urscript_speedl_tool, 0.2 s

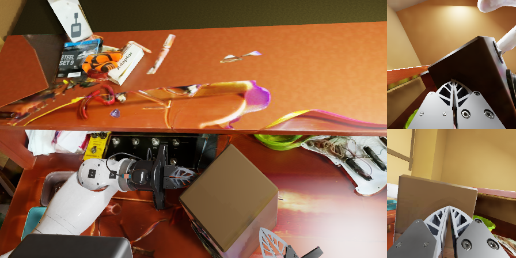R 10 777 203, -49 -16 86, 87 -17 46, 0. L -126 778 331, 97 -15 -19, -11 41 -90, 0. Camera 964, -15 85 51, 98 17 0

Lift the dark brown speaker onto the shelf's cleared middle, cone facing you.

speedl(in_tool([0.000, -0.004, 0.001, 0.02, 0.00, 0.00]), a=5) # right
rq_move(255) # right
speedl(in_tool([0.000, 0.000, 0.000, 0.00, 0.00, 0.00]), a=5) # left
rq_move(255) # left
